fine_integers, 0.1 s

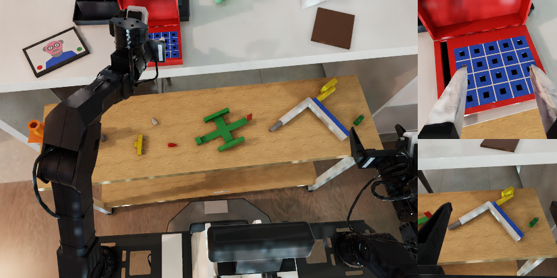R 244 -331 116, 98 0 -21, 0 -100 -1, 101. L 554 178 91, 88 -14 -46, -16 -99 -1, 60. Camera 6 55 705, 38 -3 -93, -6 -100 0
24423,-33090,11626,-24386,96,-19656,10100,55428,17820,9054,26121,-2187,15861,5953

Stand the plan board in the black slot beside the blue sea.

28162,-32862,10584,-24892,-84,-19037,10100,55405,17842,9056,26146,-2184,15854,5968
